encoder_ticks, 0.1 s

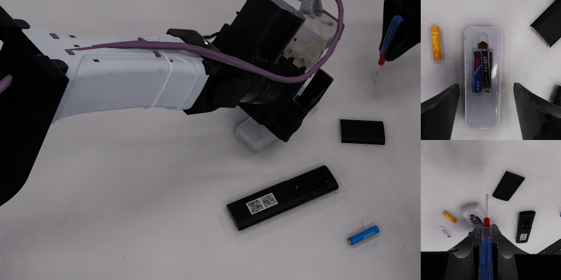R joints 4 117 107 -81 1 77, 376 -249 127, -2 -2 -100, -96 -29 2, 13. L joints -51 120 83 -8 0 0, 341 -100 45, 46 -53 -71, -76 -65 0, 66. Camera -124 7 696, 53 -1 -85, -2 -100 0
2092,3384,3269,1123,2056,2923,13,1468,3416,2992,1960,2044,2043,66

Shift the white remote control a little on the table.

2092,3384,3269,1123,2056,2923,0,1477,3394,3006,1941,2049,2044,66
